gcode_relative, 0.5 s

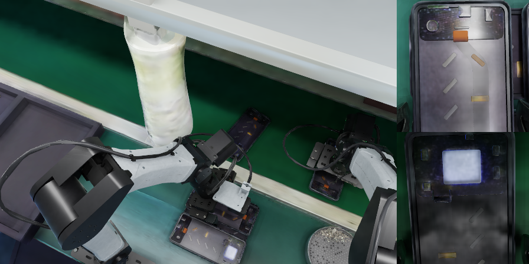R 452 -182 11, 33 -2 -94, -5 -100 1, 96. L 224 51 25, -1 -43 -90, -100 1 1, 90. Camera -17 3 825, 45 21 -87, 42 -91 0

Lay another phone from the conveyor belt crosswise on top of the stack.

T1 G91 G1 X0.0 Y-0.5 Z-0.1 A-0.2 B-0.1 C-0.1 S64.7
T2 G91 G1 X0.2 Y0.9 Z22.9 A0.5 B0.6 C1.4 S89.3
